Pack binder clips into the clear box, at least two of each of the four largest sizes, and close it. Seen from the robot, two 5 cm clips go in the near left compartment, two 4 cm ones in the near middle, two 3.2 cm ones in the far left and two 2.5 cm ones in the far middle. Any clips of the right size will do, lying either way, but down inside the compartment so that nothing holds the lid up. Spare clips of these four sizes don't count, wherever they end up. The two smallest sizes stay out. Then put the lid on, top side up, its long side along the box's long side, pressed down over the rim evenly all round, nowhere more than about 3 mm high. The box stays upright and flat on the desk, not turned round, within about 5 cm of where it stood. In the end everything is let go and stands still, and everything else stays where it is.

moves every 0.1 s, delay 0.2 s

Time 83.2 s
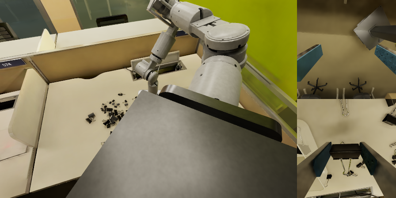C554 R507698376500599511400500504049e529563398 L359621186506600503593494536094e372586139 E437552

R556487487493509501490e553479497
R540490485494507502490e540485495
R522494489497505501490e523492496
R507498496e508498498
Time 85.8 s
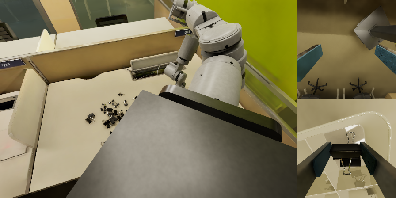C554 R538709372500600500402500520052e549566400 L359621186506600503593494536094e372586139 E437552

R500499500
hold
hold
hold
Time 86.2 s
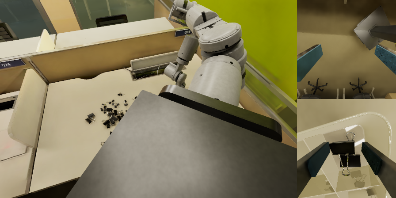C554 R538709372500600500402500520058e549566400 L359621186506600503593494536094e372586139 E437552

R500494500
R500488500
R500486500
R500485501
R499485501
R499486500
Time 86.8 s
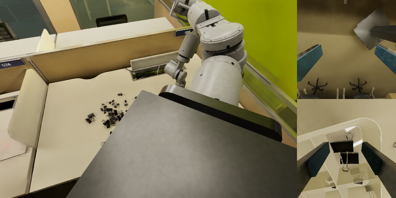C554 R538705371500600499402500520058e551563400 L359621186506600503593494536094e372586139 E437552

R499492500
R497492501
R495488501
R494487501
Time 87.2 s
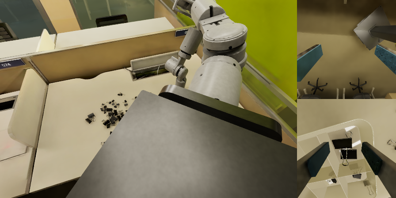C554 R537700371500600500402500520058e553558400 L359621186506600503593494536094e372586139 E437552

R494487501
R494488500
R496494500
hold
